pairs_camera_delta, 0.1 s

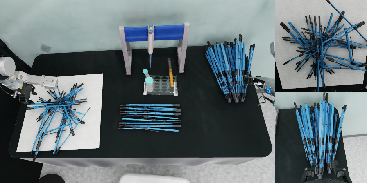R 458 -53 749, 11 -25 96, 99 5 -10, 40. L -453 25 806, -4 42 91, -1 91 -42, 37. Camera 876, -9 -42 -90

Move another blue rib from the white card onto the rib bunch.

R: rotation rx=-0.1 ry=+0.0 rz=+0.0 grip=-1 | L: position x=+19 y=+8 z=+24 rotation rx=-0.5 ry=+4.0 rz=-2.8 grip=+1
